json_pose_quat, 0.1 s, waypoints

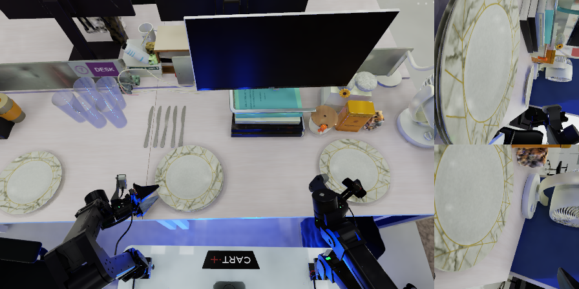R 227 -378 117, 63 -65 -43, 31 -29 90, 87. L 233 262 75, 52 -79 -31, 18 -25 95, 87. Camera 7 11 927, 43 4 -90, 0 -100 -4
{"right": {"position": [0.227, -0.378, 0.117], "rotation": [0.497, 0.779, 0.325, 0.199], "gripper": 0.087}, "left": {"position": [0.233, 0.262, 0.075], "rotation": [0.562, 0.775, 0.239, 0.165], "gripper": 0.087}}

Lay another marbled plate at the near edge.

{"right": {"position": [0.228, -0.378, 0.117], "rotation": [0.494, 0.781, 0.327, 0.196], "gripper": 0.088}, "left": {"position": [0.238, 0.256, 0.075], "rotation": [0.560, 0.774, 0.241, 0.170], "gripper": 0.088}}
